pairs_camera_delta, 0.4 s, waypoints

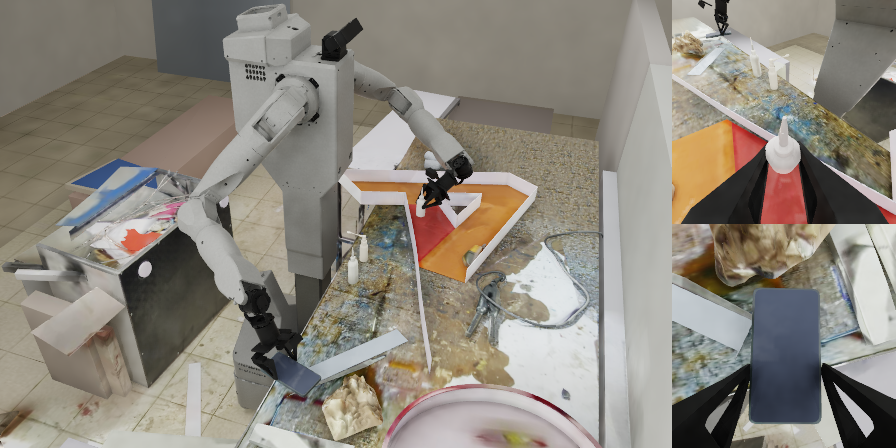R -143 392 1636, 37 89 28, -58 46 -68, 82. L 319 -75 2218, -76 65 -10, -51 -48 71, 33. Base. Head 0 54. Camera 1322, 0 -83 -56

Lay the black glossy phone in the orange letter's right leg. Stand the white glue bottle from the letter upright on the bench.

R: position x=+1 y=-1 z=-3 rotation rx=-0.4 ry=+0.5 rz=-0.6 grip=-42 | L: position x=-1 y=+0 z=+1 rotation rx=+0.8 ry=-0.6 rz=+0.4 grip=-33
